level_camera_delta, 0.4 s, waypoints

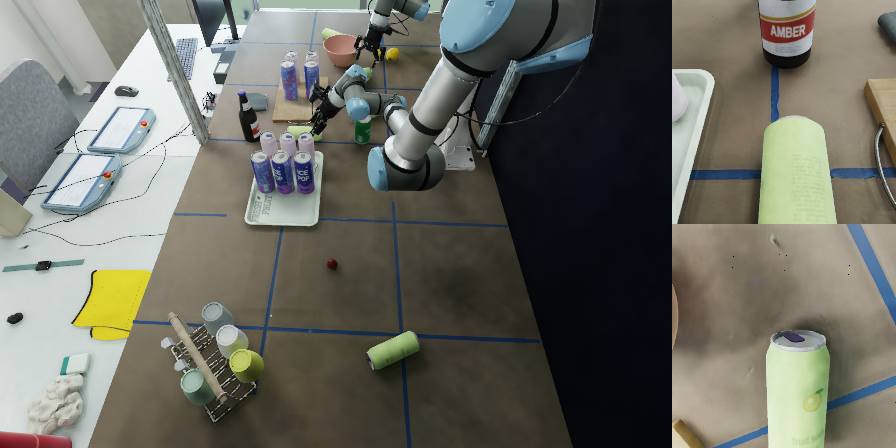R 131 907 1540, -28 94 -18, 82 14 -55, 87. L -112 955 1140, -60 80 3, 5 0 100, 88. Camera 1009, 0 82 57, 100 1 0

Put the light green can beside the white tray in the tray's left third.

R500500500500500500501 L485527501500500500460
